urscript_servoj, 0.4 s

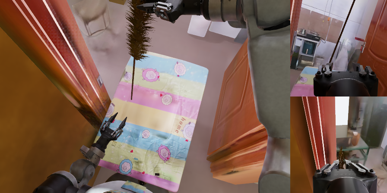R joints 82 79 -102 51 122 -32 -68, 510 116 897, 12 90 -42, 99 -13 0, 17. L joints 122 -85 -36 -133 -22 -4 13, 362 179 313, 97 -22 -6, -20 -94 28, 55. Camera 108 -29 1329, 35 12 -93, 32 -95 0
servoj([1.4295, 1.3743, -1.7804, 0.8925, 2.1235, -0.5630, -1.1801]) # right
rq_move(213) # right
servoj([2.1336, -1.4813, -0.6292, -2.3263, -0.3924, -0.0613, 0.2199]) # left
rq_move(117) # left

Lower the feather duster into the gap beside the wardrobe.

rq_move(255) # right
servoj([2.4739, -1.4795, -0.6471, -2.4228, -0.5465, 0.0131, 0.2218]) # left
rq_move(115) # left
